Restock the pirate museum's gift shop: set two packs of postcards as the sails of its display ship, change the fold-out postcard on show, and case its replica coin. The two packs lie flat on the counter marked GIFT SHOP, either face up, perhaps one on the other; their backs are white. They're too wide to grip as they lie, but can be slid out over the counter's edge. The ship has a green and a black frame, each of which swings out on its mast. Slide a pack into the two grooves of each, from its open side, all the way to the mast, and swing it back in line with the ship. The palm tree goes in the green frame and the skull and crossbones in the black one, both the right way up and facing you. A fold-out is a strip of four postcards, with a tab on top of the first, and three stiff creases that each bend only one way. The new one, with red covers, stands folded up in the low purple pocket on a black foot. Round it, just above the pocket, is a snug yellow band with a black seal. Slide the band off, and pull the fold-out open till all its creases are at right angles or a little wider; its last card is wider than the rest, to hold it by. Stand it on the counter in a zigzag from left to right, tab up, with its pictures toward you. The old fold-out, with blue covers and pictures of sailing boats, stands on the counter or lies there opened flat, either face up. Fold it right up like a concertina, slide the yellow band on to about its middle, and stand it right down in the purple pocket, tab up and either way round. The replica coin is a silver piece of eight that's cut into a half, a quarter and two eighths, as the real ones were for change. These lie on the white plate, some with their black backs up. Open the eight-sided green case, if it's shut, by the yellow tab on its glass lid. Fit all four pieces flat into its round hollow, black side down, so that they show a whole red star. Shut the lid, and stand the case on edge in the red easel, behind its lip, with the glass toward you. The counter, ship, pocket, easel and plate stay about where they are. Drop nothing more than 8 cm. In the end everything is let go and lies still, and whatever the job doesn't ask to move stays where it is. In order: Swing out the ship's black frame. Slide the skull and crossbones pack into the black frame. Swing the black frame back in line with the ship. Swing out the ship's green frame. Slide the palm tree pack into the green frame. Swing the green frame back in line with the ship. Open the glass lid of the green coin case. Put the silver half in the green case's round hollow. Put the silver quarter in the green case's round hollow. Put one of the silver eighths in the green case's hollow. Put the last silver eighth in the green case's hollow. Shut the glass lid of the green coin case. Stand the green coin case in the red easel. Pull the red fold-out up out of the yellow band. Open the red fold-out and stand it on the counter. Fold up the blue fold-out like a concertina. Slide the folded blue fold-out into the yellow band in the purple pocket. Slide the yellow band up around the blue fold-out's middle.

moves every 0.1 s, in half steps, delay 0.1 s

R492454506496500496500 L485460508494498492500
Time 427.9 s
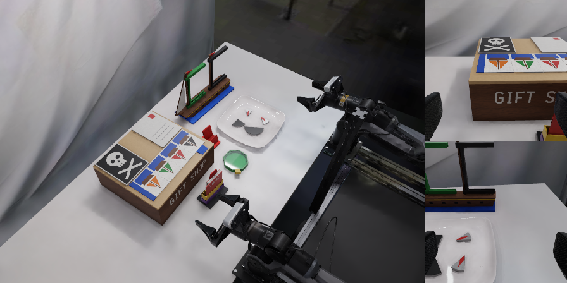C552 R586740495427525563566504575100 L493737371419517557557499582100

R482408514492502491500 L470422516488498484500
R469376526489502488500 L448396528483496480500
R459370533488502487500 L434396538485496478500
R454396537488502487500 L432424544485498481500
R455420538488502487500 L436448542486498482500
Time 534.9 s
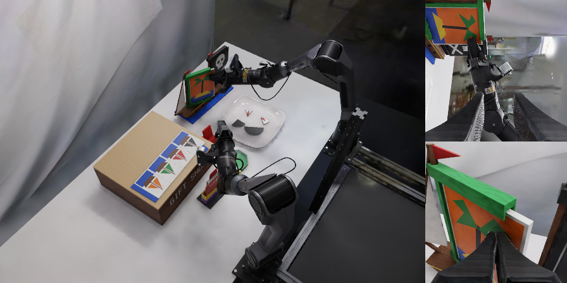C552 R496743520410529532534500594000 L503728442491500600498400500026

R471504538500498497500
R476504530
R480506522
R489506515
R498506509
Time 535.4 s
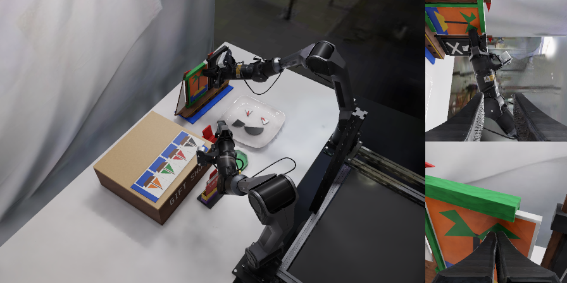C552 R489743526409529531532500595000 L503728442491500600498400500026

R506506500498500496500
R508506491
R518506486
R525506484
R527500484
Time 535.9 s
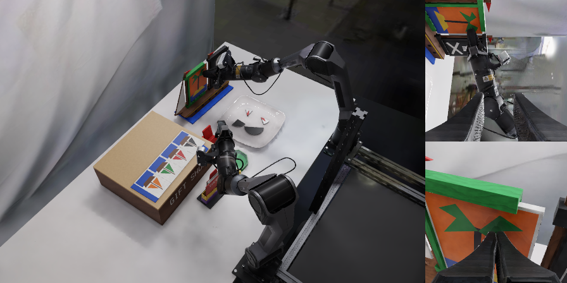C552 R490745525410530530532500595000 L503728442491500600498400500026

R523492486
R522488487
R519490488
R519490488
R518490489
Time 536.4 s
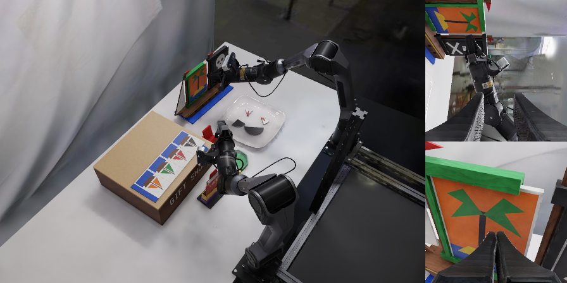C552 R494746523410531530532500595000 L503728442491500600498400500026

R514490491
R510490495
R505490497
R505492497
R505492497
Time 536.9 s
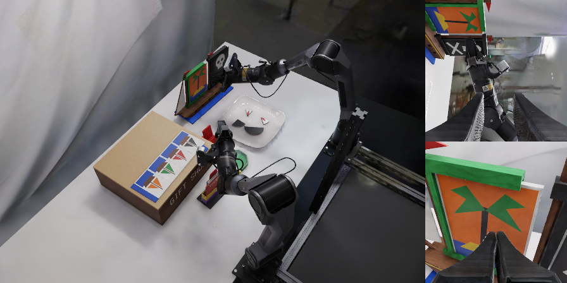C552 R496746522410531530532500595000 L503728442491500600498400500026

R505492497
R504492498
R501496499
hold
hold
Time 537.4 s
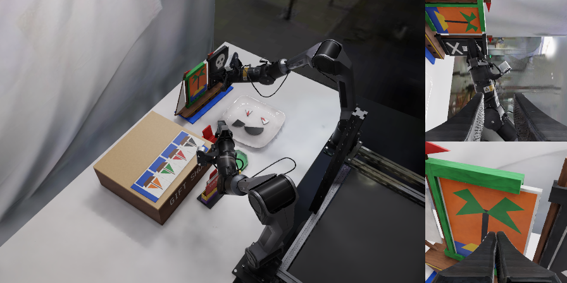C552 R496744522410531531532500595000 L503728442491500600498400500026

hold
R508510473500496497500
R518518447498494493500
R523526426500490492500
R525526421500490492500
R525526421500490492500
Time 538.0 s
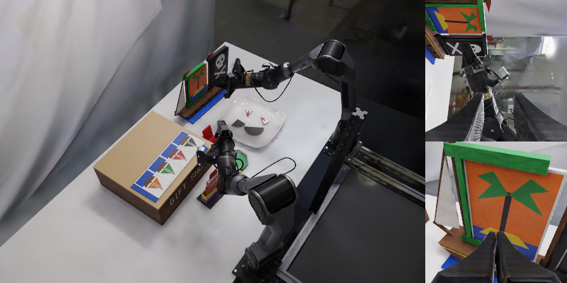C552 R499748513410534527528500596000 L503728442491500600498400500026

R525524423499490489500
R524526425499490489500
R525528423499490489500
R527532425499492489500
R527532425499492489514
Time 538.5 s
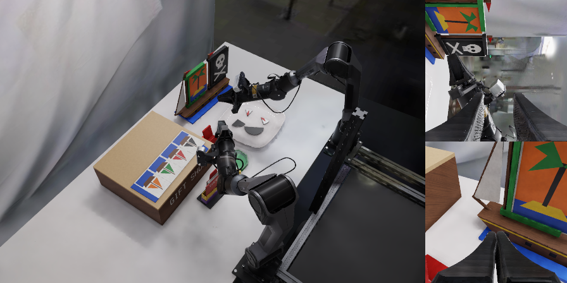C552 R505752496411540519521499598000 L503728442491500600498400500026

R527530425499492489505
R527528425499490489500
R527528425499490489500
R528532423498490487507
R528534423498492487507
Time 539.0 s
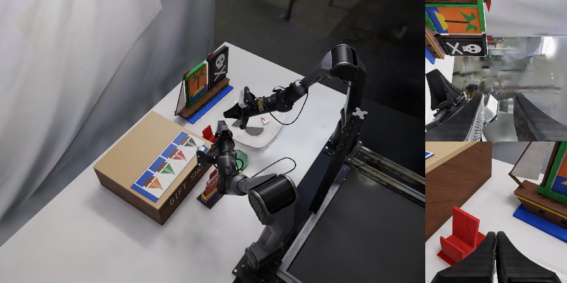C552 R510757479412546513513498599001 L503728442491500600498400500026

R528534423498492487507
R530534425498492487505
R530532425499490486500
R530534425499490486500
R530534422499490486500
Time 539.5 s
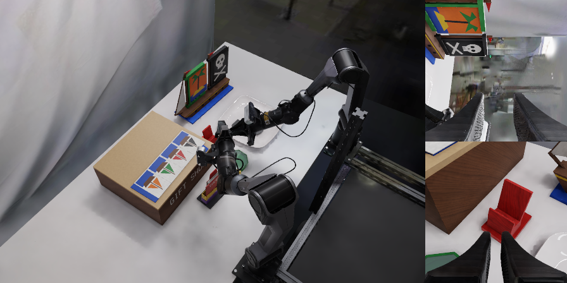C552 R516763462415553506506498600008 L503728442491500600498400500026

R531536423499492486500
R531536423499492486508
R531538423499490486508
R530540430499490486500
R524538452501494487500
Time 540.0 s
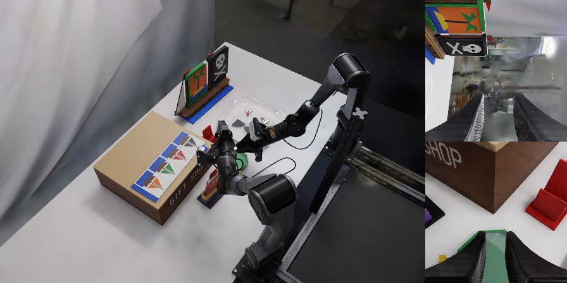C552 R521767446418557499499499600016 L503728442491500600498400500026

R522536461501496487505
R519532464501496487505
R518530465499496489500
R514528469501496490500
R508524473501496493500
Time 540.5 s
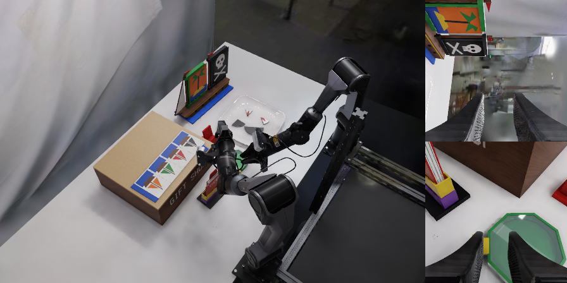C552 R525770437421561497495499600020 L503728442491500600498400500026

R507520477501496493500
R505518480500496494500
R505518480500496494500
R505518480500498494500
R505518480500498494500
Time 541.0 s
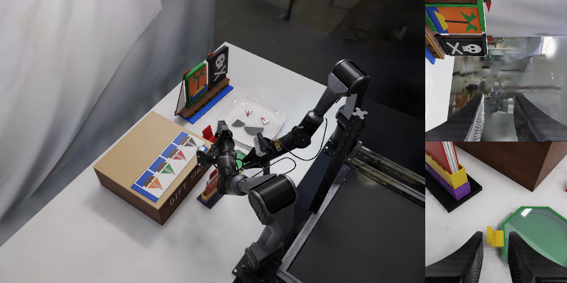C552 R527772433422563495493499600020 L503728442491500600498400500026

R504514487500498494500
R501514493
R500512494
R500512494
R500512494
R500512494
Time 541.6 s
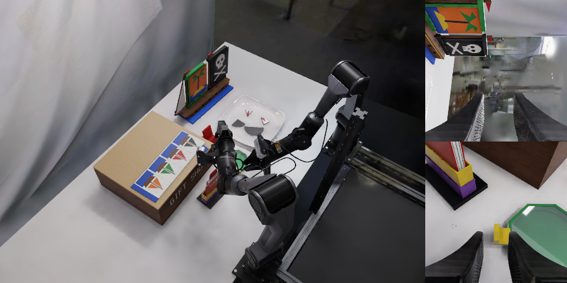C552 R527773432423563494493500600020 L503728442491500600498400500026

R500510497
R500506497
hold
hold
hold
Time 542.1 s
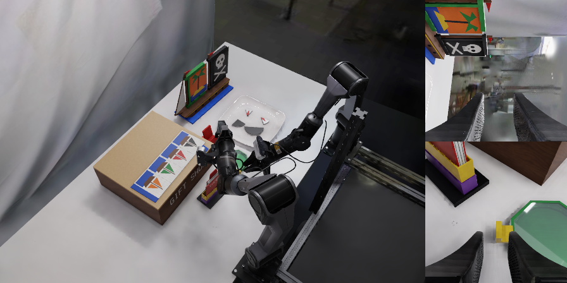C552 R527774432424565494492500600020 L503728442491500600498400500026

hold
R488508505
R476516508500502500500
R472518510
R472514507
R476512503
R480508501
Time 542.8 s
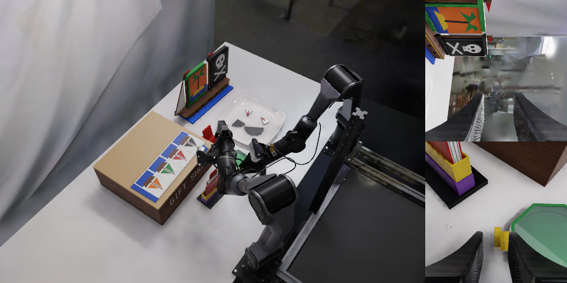C552 R523778432425566494491499600020 L503728442491500600498400500026

R482508502499502501500
R486502504
R485502502
R485504502
R486504501
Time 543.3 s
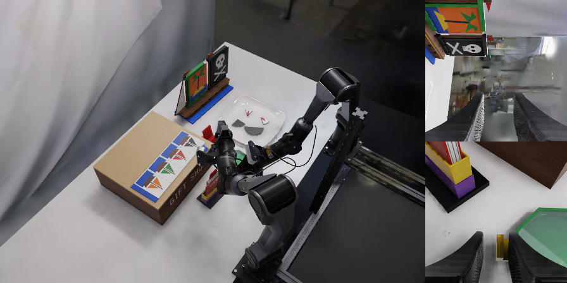C552 R521780431425566494490499600020 L503728442491500600498400500026

R489502503
R493498505
R495496506497502503495
R495494506499502504495
R495494506
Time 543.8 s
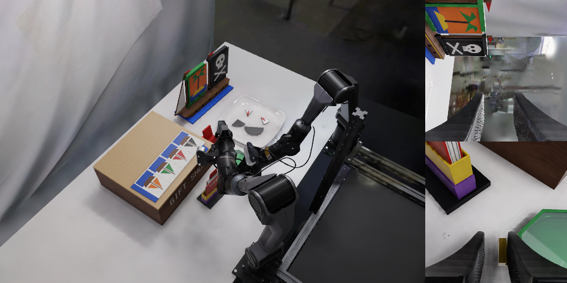C552 R520781430425566493490499600017 L503728442491500600498400500026

R496496504
R497498506
R499498504
R500500503499502499484
R501502501500500497484
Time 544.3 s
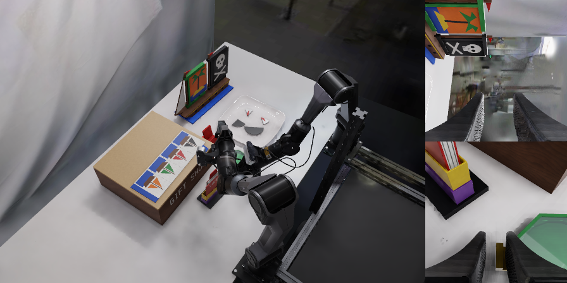C552 R519780431424565494491499600011 L503728442491500600498400500026

R503502500500500500495
R503500500500500500495
R503500500499500499495
hold
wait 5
R496488523486506498495
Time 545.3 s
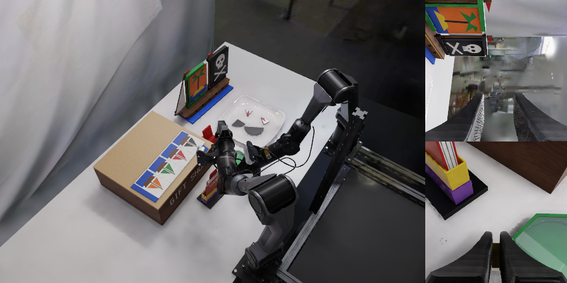C552 R519780431424565494491499600006 L503728442491500600498400500026

R490472547469510496495
R490464550459510495495
R494462537457506497495
R497464524459502498495
R498464523459500498495
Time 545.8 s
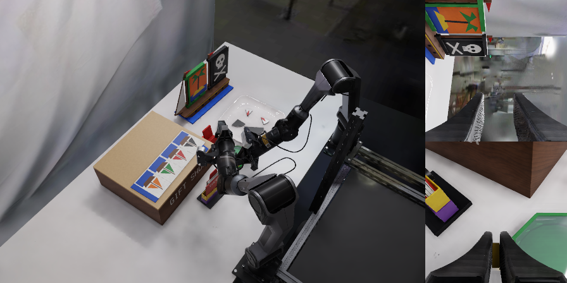C552 R518775439425564483497522597006 L503728442491500600498400500026

R499462526456500498495
R499462526453500498495
R499462526452498500495
R501462525452498500495
R501466525452496500495
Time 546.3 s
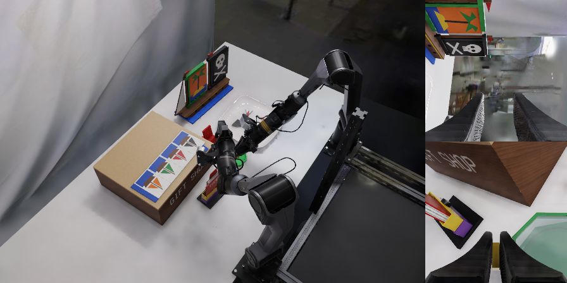C552 R517767445425556465499552585006 L503728442491500600498400500026

R500468524452496500495
R498470523452494500495
R497470524450494499495
R498472511449490500495
R500474497449486500495
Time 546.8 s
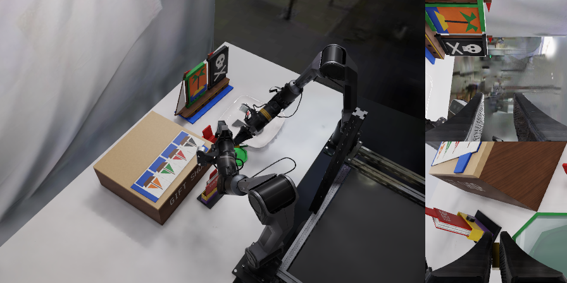C552 R517761453426543448500577563006 L503728442491500600498400500026

R501480487460486499495
R502484483470488500495
R501490487485492502495
R498492490492494503495
R497494492496496504514
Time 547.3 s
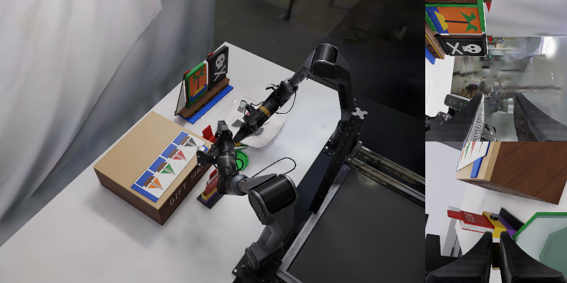C552 R518759453429531437499589545006 L503728442491500600498400500026

R497494492496496504507
R496494483499494504520
R497494479503492505514
R499502477522494506508
R499508480536494508500
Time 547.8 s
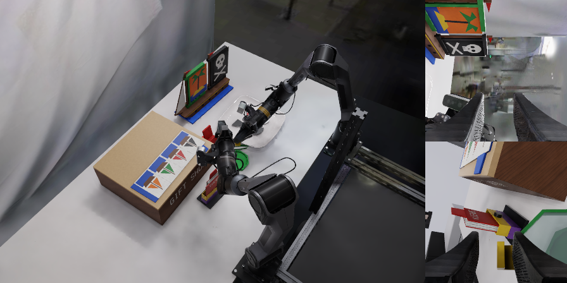C552 R518759450431530435498590544028 L503728442491500600498400500026

R501510484549496509500
R501512490551498508500
R502514491551500508500
R501514493551502508500
R501514493551502508500
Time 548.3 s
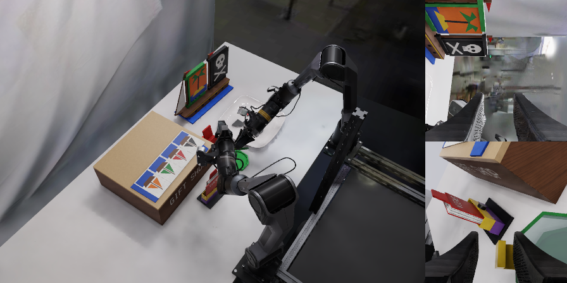C552 R518761446432546443492573568029 L503728442491500600498400500026

R503514494553502510500
R499514513553506507500
R496512531553510507500
R493508550539514505500
R493504558524516503500
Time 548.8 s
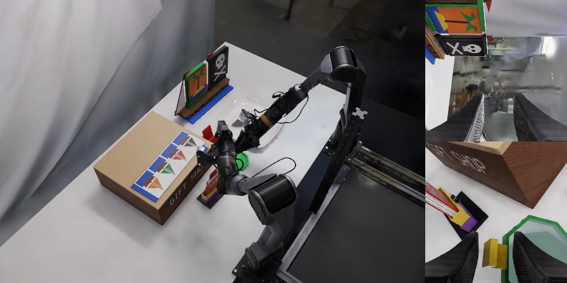C552 R518764446428559463491545589029 L503728442491500600498400500026

R497498567513514501500
R499494577510510498500
R502494582508508497500
R502492579505504497500
R500494578505502497500
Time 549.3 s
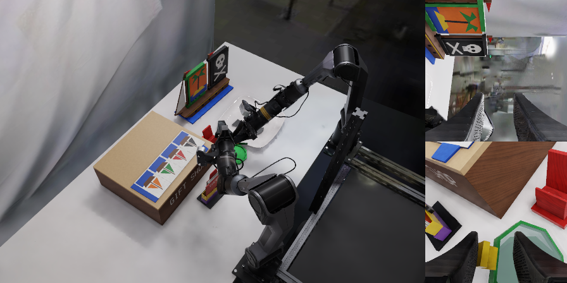C552 R517762457425559470495540591029 L503728442491500600498400500026

R500502581507502498500
R501514568508500497500
R500526554508496494500
R502530542507498493500
R504530541507502493500
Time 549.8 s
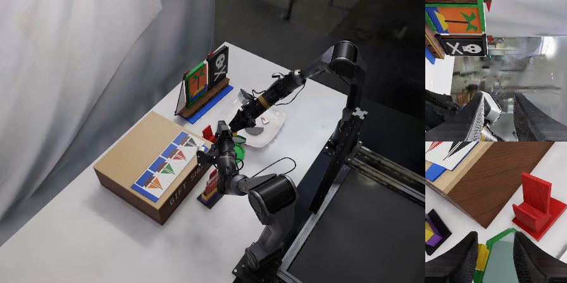C552 R515758467424556466490541591029 L503728442491500600498400500026

R518518543508508491500
R531504546508510491500
R547486534509506490500
R559468515508500491500
R544474502507496495500
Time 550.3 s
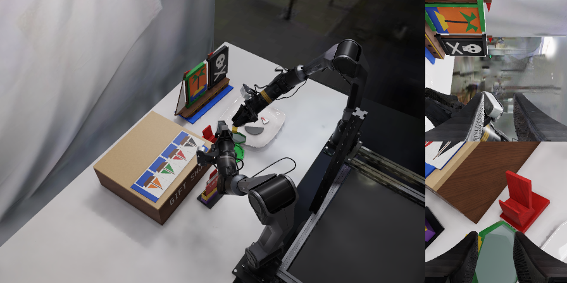C552 R520757472426559469493539592029 L503728442491500600498400500026

R521482500
R507492501
R503496503
R502496504
R500496503
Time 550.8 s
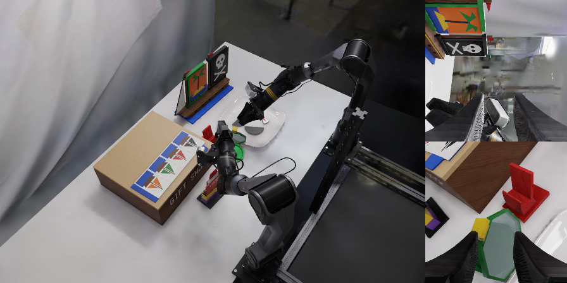C552 R524755472427561468492538592029 L503728442491500600498400500026

hold
hold
hold
hold
R521516513510510504500 L502504504497504516500
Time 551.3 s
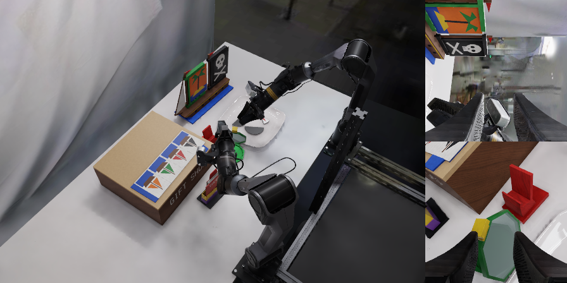C552 R524754472427561469492538592029 L503728442491500600498400500026

R540532525522520506500 L505508510490508532500
R550550537530524503500 L508510515487510542500
R549558544535524497500 L509510516486512546500
R534544533528516496500 L503508511489508536500
R534546531526512489507 L503510511489508536500
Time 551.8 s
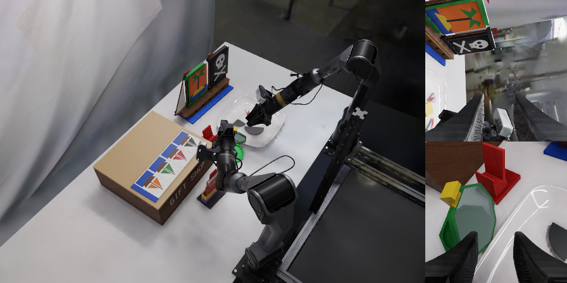C552 R533762477424564487503522597029 L505729444496505600517402506026

R537552530527512484507 L503512511489510539500
R532546524522508485500 L502510510491508535500
R535554521521506479519 L503512511491510537500
R538566521521504473519 L502514513490512542500
R531554514514502478508 L501512511492508533500
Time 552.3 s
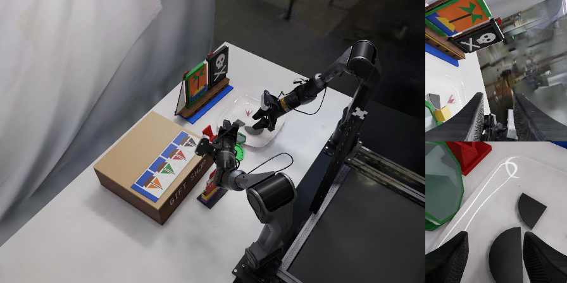C552 R539771482430571504509504599050 L506731445501511599539408510026

R519534506508502485500 L502514513491510535500
R507518498501502493500 L504518514491512540500
R503512497 L505522515489516549500
R503512497 L508526515487518550500
R504512496 L509528516487518550500
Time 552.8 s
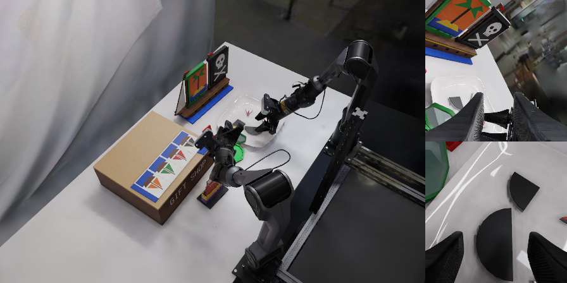C552 R542775484435576508510498599054 L507734448506519598562422511026

R503508497 L512530519490520550500
R501506499 L514532520490520550500
L512534519490522550500
L515536519490522550500
L515538519491522549500
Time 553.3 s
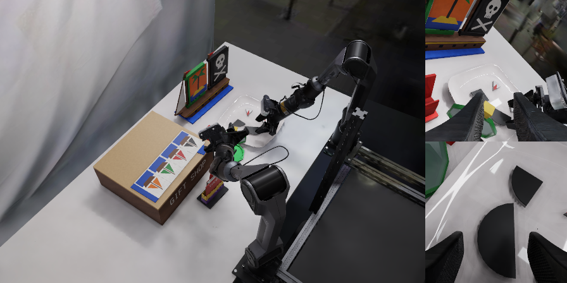C552 R543777483436577508511498599054 L509740452511529595584447506026

L514538520491522549500
L514540520491524549500
L512538519493522547505
L512534516494520540505
L511528515496516534500
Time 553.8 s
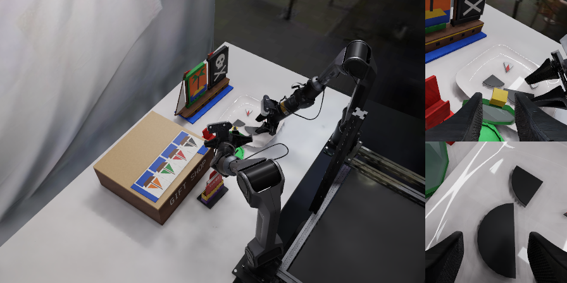C552 R543777483436577508511498599054 L513748455516539591597474494030

L505516510497510524500
L503512508498510520508
L502510510497508519508
L503512511497510519500
L505514510497510521500
